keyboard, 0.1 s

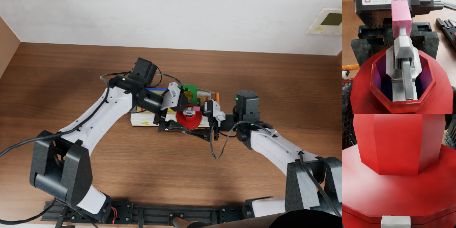R 82 654 300, -98 19 9, 9 -1 100, 64. L 60 611 302, 89 43 -18, -21 2 -98, 80. Camera 836, 2 89 45, 100 -2 0

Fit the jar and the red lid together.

R> z17 L> w1 x10
